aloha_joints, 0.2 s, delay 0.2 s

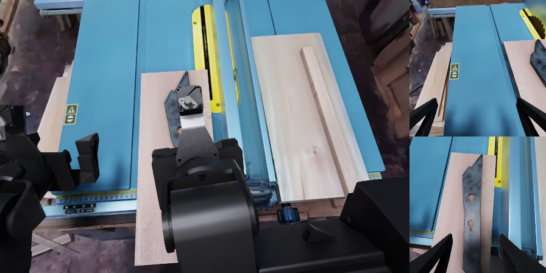R joints -56 -5 93 -92 -25 -88 82, 417 120 154, 61 12 -78, 17 -99 -2, 58. L joints 3 -23 6 104 24 0 -53, 456 342 112, 82 0 -58, 0 -100 0, 100. Camera 291 102 513, 39 1 -92, 1 -100 -1
[0.047, -0.408, 0.098, 1.808, 0.417, 0.004, -0.919, 1.00, -0.977, -0.092, 1.615, -1.612, -0.441, -1.528, 1.432, 0.58]

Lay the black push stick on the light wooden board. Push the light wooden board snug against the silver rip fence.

[0.047, -0.408, 0.098, 1.808, 0.417, 0.004, -0.919, 0.99, -1.015, -0.053, 1.652, -1.665, -0.317, -1.560, 1.550, 0.60]
